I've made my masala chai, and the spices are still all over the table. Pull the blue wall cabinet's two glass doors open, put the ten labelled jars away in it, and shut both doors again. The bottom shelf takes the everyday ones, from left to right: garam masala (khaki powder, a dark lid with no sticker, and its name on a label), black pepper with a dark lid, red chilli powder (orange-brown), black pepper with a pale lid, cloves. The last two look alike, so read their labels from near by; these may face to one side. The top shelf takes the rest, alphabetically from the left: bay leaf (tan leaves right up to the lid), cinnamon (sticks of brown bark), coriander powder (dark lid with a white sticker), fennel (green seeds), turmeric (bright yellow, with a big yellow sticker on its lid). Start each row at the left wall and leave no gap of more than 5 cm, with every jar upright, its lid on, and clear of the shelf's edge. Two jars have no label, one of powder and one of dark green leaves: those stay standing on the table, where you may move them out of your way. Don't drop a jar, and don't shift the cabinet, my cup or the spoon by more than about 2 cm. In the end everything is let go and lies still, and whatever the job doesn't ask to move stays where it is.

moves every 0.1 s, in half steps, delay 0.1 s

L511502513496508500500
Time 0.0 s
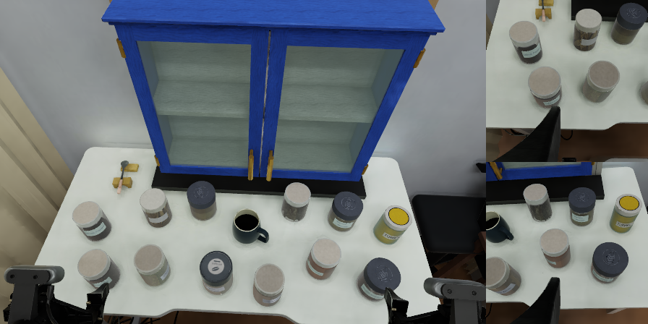C551 R584655295500565576600505495100 L430657298505568573600497496100

L521504525492514498500
L538506544488522497490
L551508556486528495490
L559510561486530493488
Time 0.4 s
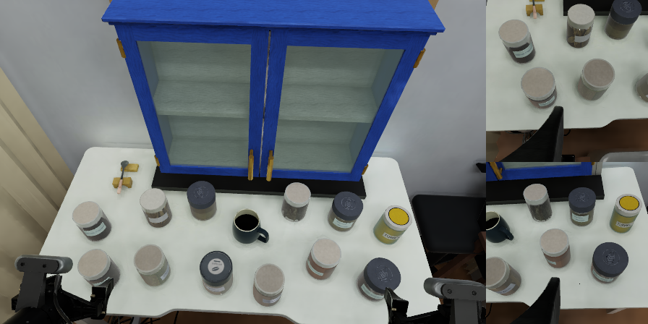C551 R584655295500565576600505495100 L434658303512572568599495487091

L563510563486530493492
L563510563488528493490
L565510561490526492493
L567510561494526490490
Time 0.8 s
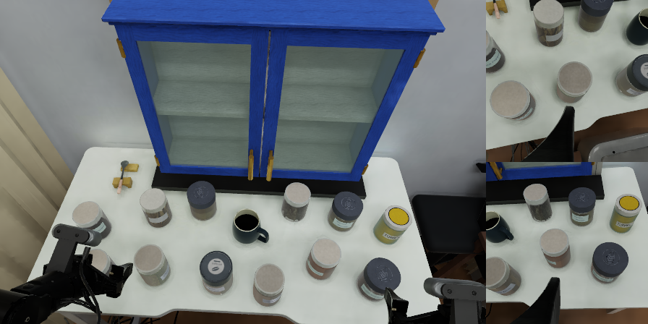C551 R584655295500565576600505495100 L443661313524578558596491472078

L567508561496524490493
L569506561498524490490
L571504561500524492493
L571504561502522492491
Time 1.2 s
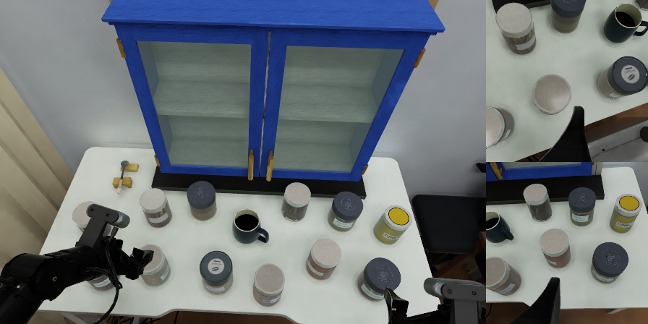C551 R584655295500565576600505495100 L454664321535579550591485460066

L571504561504520492494
L571504561506516492492
L571504561506514492494
L569504563508510492493
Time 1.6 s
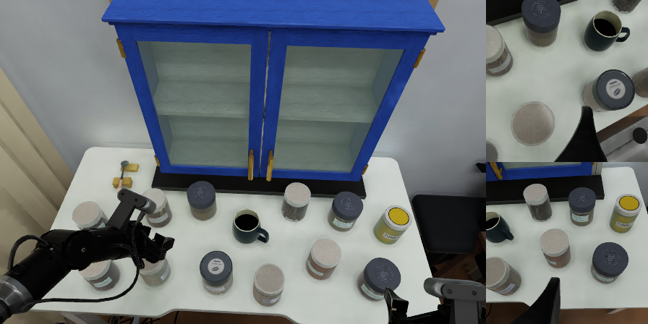C551 R584655295500565576600505495100 L464667330542578546585483451055

L567504563508508490495
L567506565510504490494
L565506567510502492500
L563506569512498491500
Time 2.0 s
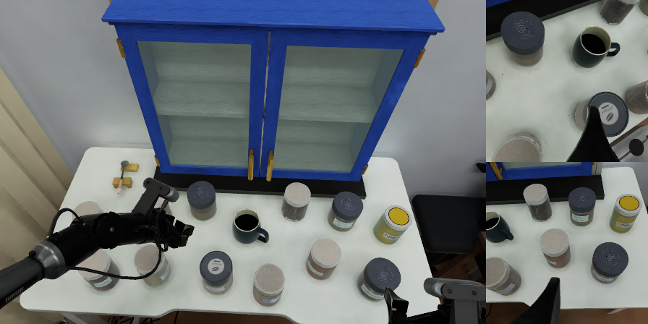C551 R584655295500565576600505495100 L474670339547576545583481447048

L561508569512496493500
L559510569512492493500
L557510569512490495500
L556512571514486495500
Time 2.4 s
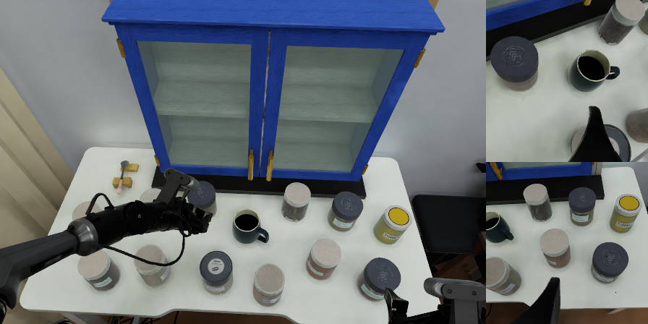C551 R584655295500565576600505495100 L484674349547573550584481448048

L556512571514486495500
L556512571516482495500
L556510571516480497500
L554510571518480499500
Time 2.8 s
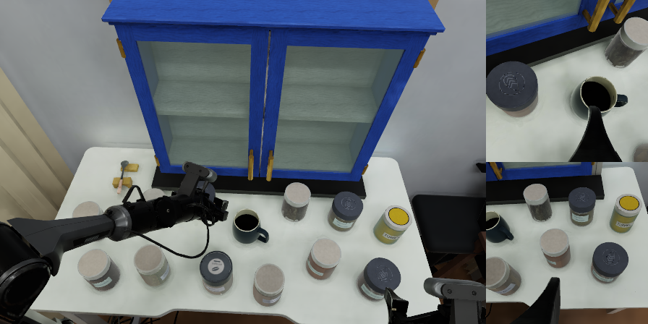C551 R584655295500565576600505495100 L492677359544568559587484453048

L552510572520480503500
L534504550514486501500
L534502544516486503500
L534500540516486503500
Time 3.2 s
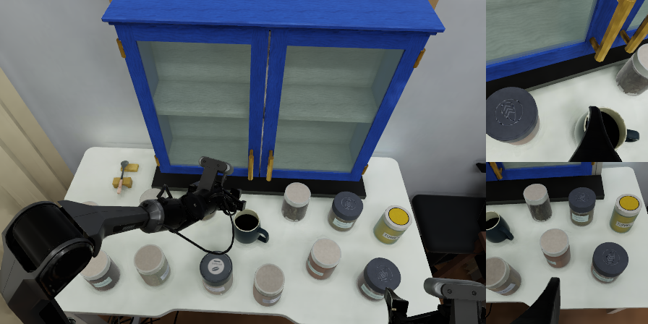C551 R584655295500565576600505495100 L499680368537564567591489460048

L534500542516484503500
L523498529510488502500
L519498525510490502500
L519498523510490504500
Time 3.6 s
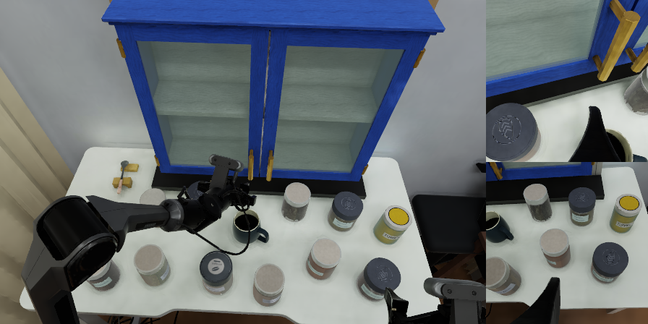C551 R584655295500565576600505495100 L503681373531560574594494466048

L521498523510492504500
L519498521508492502500
L517498519508492502500
L517496517508492502500
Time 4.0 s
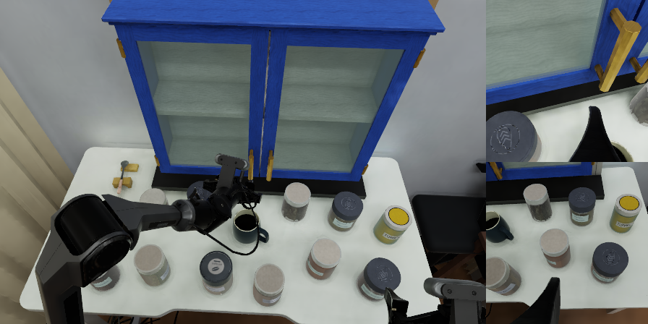C551 R584655295500565576600505495100 L505682376527557577595497469048

L515496517508492502500
L515496515506494502500
L511496512
L508496508
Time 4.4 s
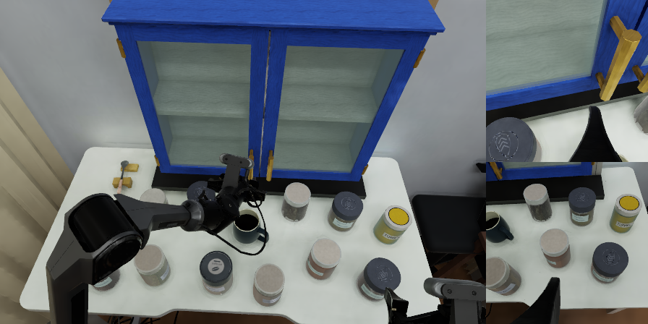C551 R584655295500565576600505495100 L507682377524556580596499472048

L506496504
L504494504
L504494504
L504496504
L504496502
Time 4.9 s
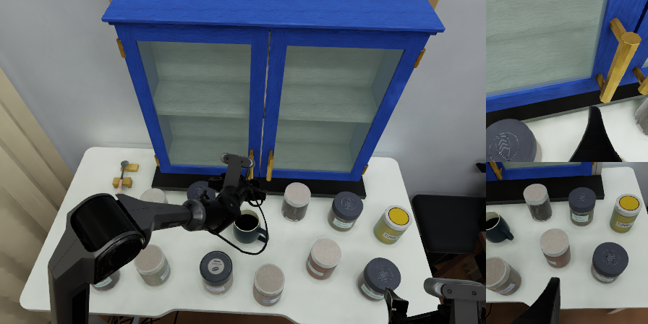C551 R584655295500565576600505495100 L507682378523555580596499473048

L504498502
hold
hold
hold
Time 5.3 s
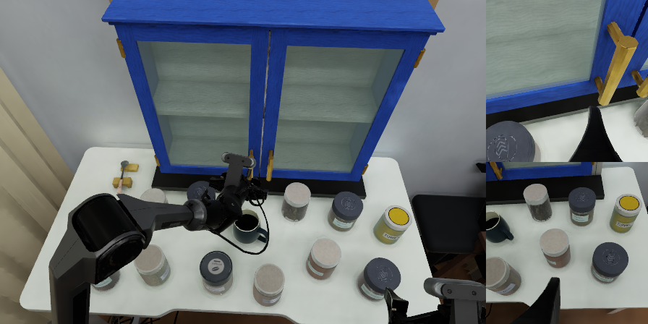C551 R584655295500565576600505495100 L508681378523555580596499473048

hold
R487490515500492502500 L507514518
R473478529500484504500 L512528537
R458466548502478506490 L519540553500500500495
R447454559506474508491 L521544561500502500495
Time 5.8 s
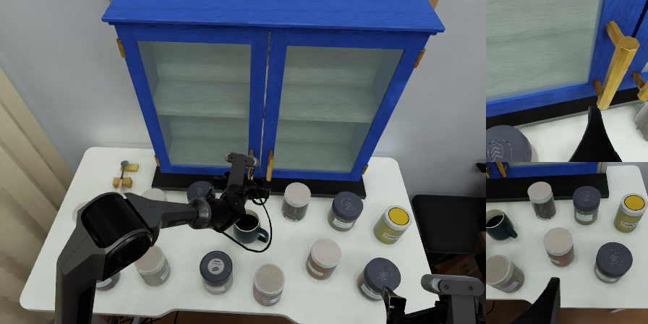C551 R581653297495566575600507501096 L510685382522555581596500473046

R443450565508472510490 L521540557500502500495
R441450565508472510494 L516534549
R441452567511476512491 L511520529498504498467
R443454567511478512494 L507510514498504498468
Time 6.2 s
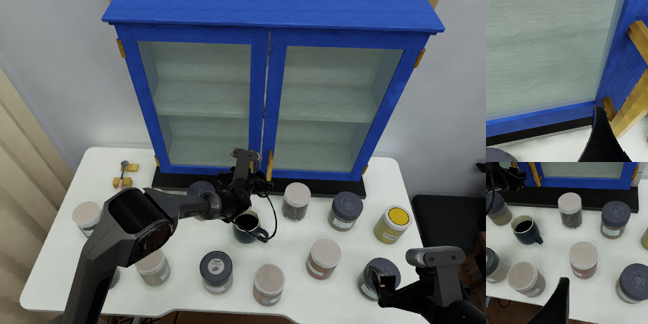C551 R572647307481564575598512516083 L512691391522555581597500474028

R443454567511480512491 L504502506500504500482
R443456569511480512493 L506500502500504500495
R443458571511482512490 L506500502500504500495
R443462573511484513493 L506500502500504500495
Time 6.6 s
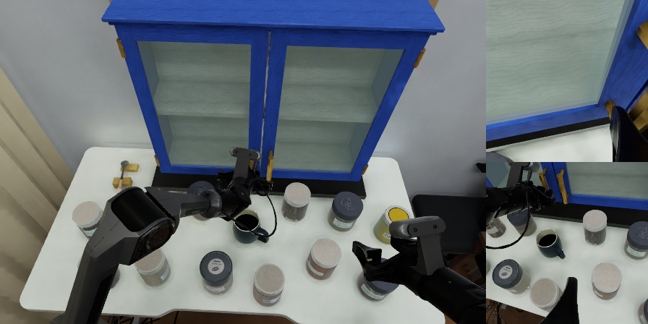C551 R563642317468560574595517527071 L512691391522555581597500474015

R446466575511488512490 L501500482500502500504
R446470575511488512492 L498502464
R446476575511492512490 L489504440498498500500
R446480577511494512494 L482504419498494500500
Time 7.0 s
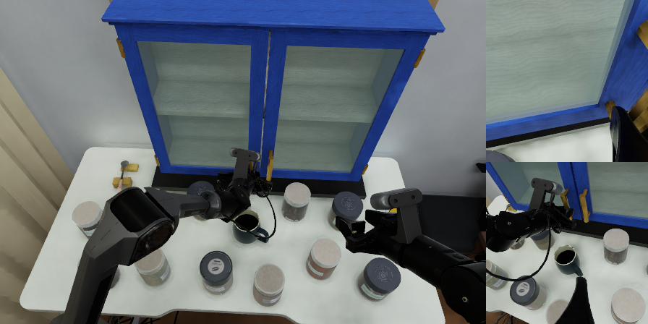C551 R555638327460555573592522534058 L511691389522554581597500474015

R448486579508496510493 L476504411498492500500
R450490581508498508495 L472504409498490500500
R450496579508500508494 L466504412498490500500
R452502578508500506500 L462504414498492500500
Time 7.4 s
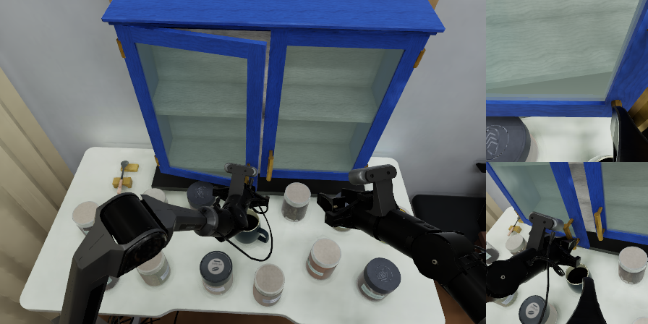C551 R546638339456551574590526536050 L507691376518554582598501478014

R454510578508502506500 L456504414498490498500
R456516578508504504500 L452504416498490498500
R458526576506506502500 L446504419498488500500
R462528574506508500500 L442504423498488500500
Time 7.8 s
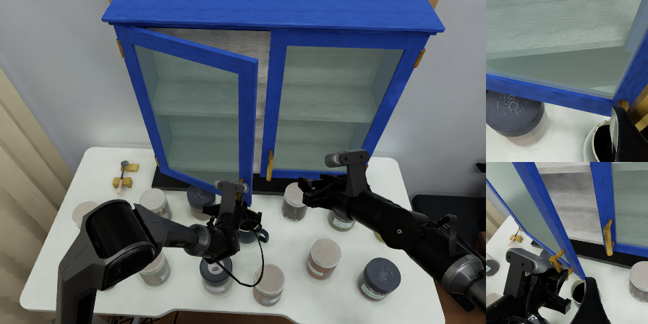C551 R539643351456550575590527535048 L501691364515554583598500483015

R465536570506510498500 L438504425498488500500
R467542568506510496500 L434504427500490500500
R471550561506512494500 L429504431500488500500
R473554559506512492500 L425504436498488500500
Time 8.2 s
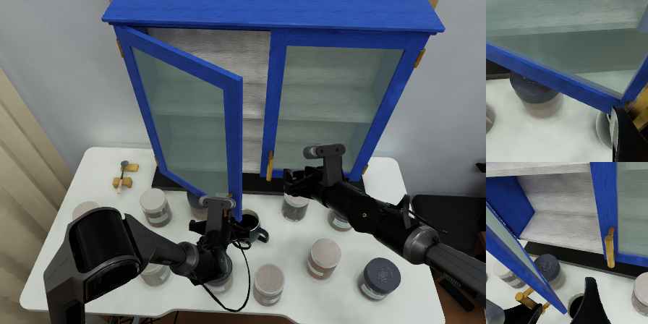C551 R533651361461551577592525531048 L492691354511554583599500487015

R477558553506514490500 L421504440498488500500
R480562549505514488500 L417504442498488500500
R484566545505514486500 L413504446498486500500
R486568543505514484500 L409504450498484500500
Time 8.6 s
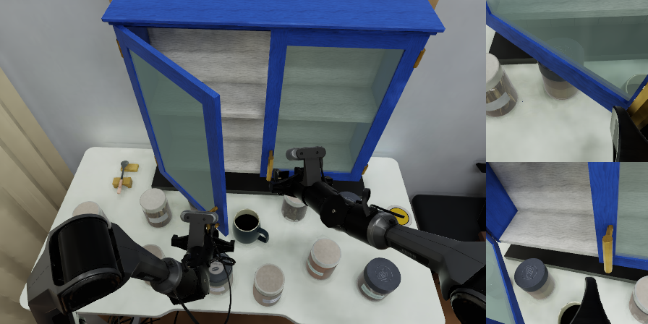C551 R530662368470552580595519524048 L482691345508554584600500491014

R489544531505510488500 L432502467500488500500
R493540526505510488500 L433502473500488500500
R493538526505510488500 L431502475500486500500
R491540526505508486500 L429502475500486500500
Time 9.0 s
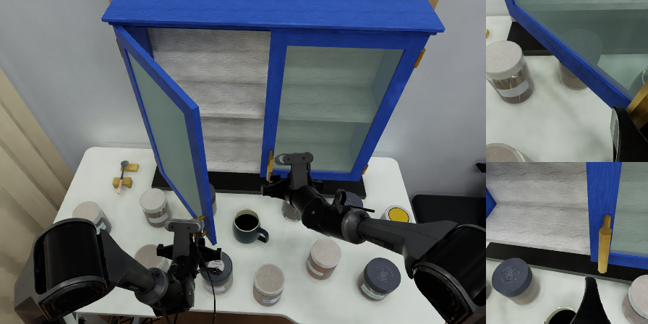C551 R529671372478553582598512519048 L475691341506555584600500493015

R495528518504506490500 L441500481500486500500
R495522514504504492500 L453500488500488500500
R495520514504504492500 L464500492500490500500
R495520514504504492500 L466500494500490500500
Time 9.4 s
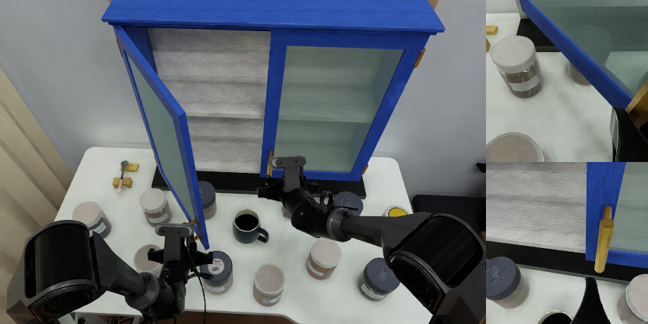C551 R528676374483554582598507516048 L472691340505555584600500494015

R497518514504504492500 L466500494500490500500
R497516512504504494500 L468500494500490500500
R497514512504504494500 L472500497500490500500
R495514512504504494500 L480500499502492500500
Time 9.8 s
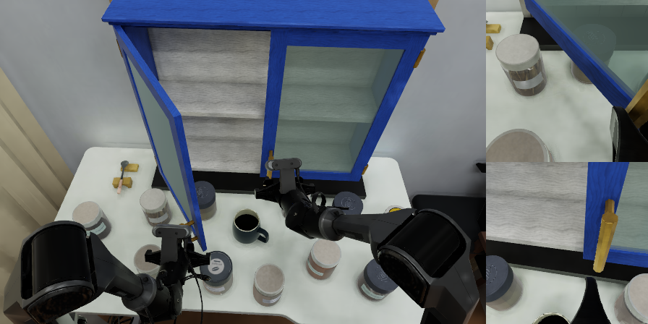C551 R528679375486554583599504514048 L470691339504555583600500496015

R497512512506504494500 L486500501
R496508508504502494500 L490500502
R498502506 L492500502
R498500504 L494500502
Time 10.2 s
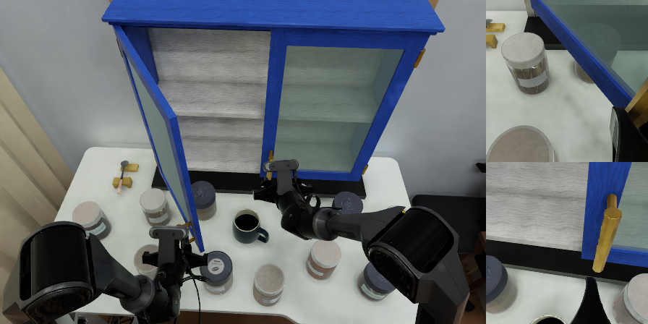C551 R528681376488554583599502513048 L469691338503555584600500496015

R498500504 L494500502
R496500504 L496500502
R496498504 L496500502
R498498504 L496500502
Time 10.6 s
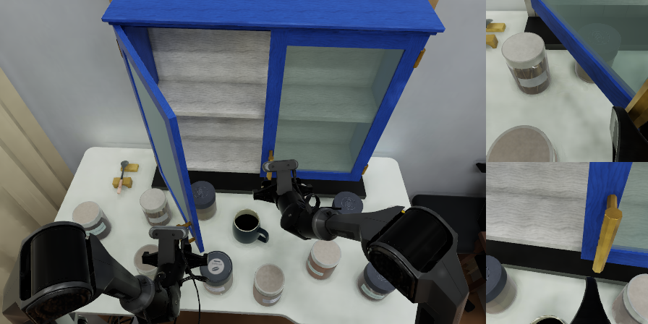C551 R527681376488554583599501513048 L469691338503555584600500497015

L496500504
L496500502
L496500502
L496500504
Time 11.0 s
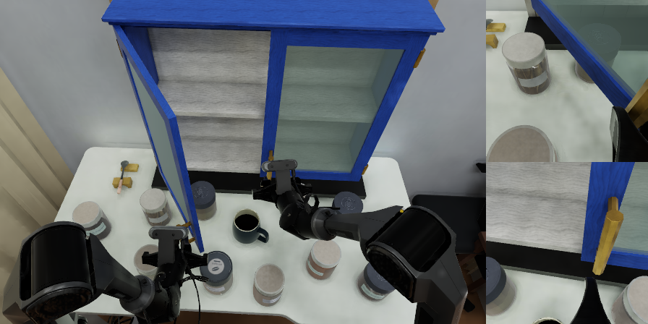C551 R527681377489553584599500513048 L469691338503555584600500497015

L500500500500498500516
R502498502 L504500498500498500516
L508502498500502502510
L518502497498510504500
